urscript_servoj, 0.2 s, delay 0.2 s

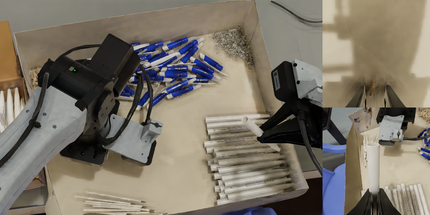R joints -2 89 64 -67 -58 -76, 261 -198 174, 0 85 -53, 96 -16 -25, 8. L joints -42 137 111 -67 -1 74, 338 39 9, -2 5 -100, -91 42 4, 22. Camera 122 -28 856, 29 -6 -96, -20 -98 0
servoj([-0.0365, 1.5617, 1.1166, -1.1748, -1.0110, -1.3309]) # right
rq_move(234) # right
servoj([-0.7252, 2.3967, 1.9379, -1.1651, -0.0243, 1.2846]) # left
rq_move(198) # left

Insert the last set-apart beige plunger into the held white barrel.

rq_move(255) # right
servoj([-0.7231, 2.3659, 1.9319, -1.1548, -0.0042, 1.2989]) # left
